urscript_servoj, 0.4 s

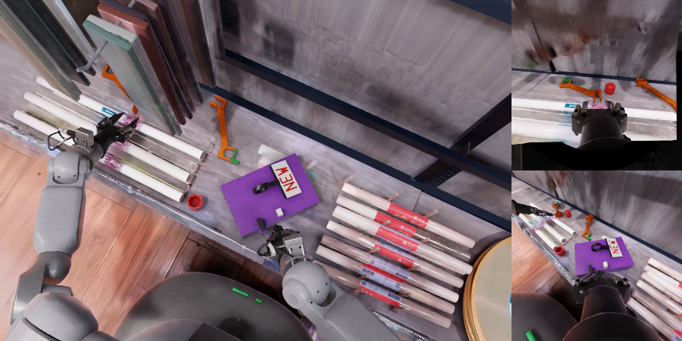R joints -26 51 -47 112 72 -39 38, 385 23 125, 43 41 -81, 67 -74 -2, 0. L joints 64 -63 -55 -62 -15 14 28, 499 583 50, 82 7 -57, 12 -99 5, 52. Camera 181 -19 1291, 26 13 -96, 45 -89 0
servoj([-0.4460, 0.8842, -0.8257, 1.9584, 1.2605, -0.6892, 0.6646]) # right
rq_move(255) # right
servoj([1.1184, -1.0930, -0.9676, -1.0865, -0.2544, 0.2528, 0.4906]) # left
rq_move(118) # left

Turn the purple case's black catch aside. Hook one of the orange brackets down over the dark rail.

servoj([-0.3266, 0.9198, -0.9825, 1.8306, 1.0907, -0.5881, 0.4233]) # right
servoj([1.1184, -1.0918, -0.9676, -1.0848, -0.2544, 0.2528, 0.4906]) # left
rq_move(120) # left
